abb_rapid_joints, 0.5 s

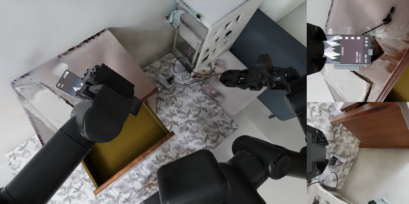R joints 50 -39 -87 -145 -52 63 53, 290 -423 435, 69 36 -63, 50 -87 4, 0. L joints 39 153 71 -106 -1 13 -92, 511 103 618, 58 31 -76, -50 87 -3, 0. Camera 176 53 1167, 27 -19 -94, -59 -81 0
T_ROB_R: MoveAbsJ [50.2,-39.4,-86.6,-145.0,-51.9,62.5,53.2], vmax, fine, tool0;
T_ROB_R: g_MoveTo 0.0;
T_ROB_L: MoveAbsJ [38.5,153.2,70.8,-106.4,-0.8,13.0,-91.6], vmax, fine, tool0;
T_ROB_L: g_MoveTo 0.0;

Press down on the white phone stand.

T_ROB_R: MoveAbsJ [51.1,-68.0,-88.9,-139.4,-55.8,60.7,53.6], vmax, fine, tool0;
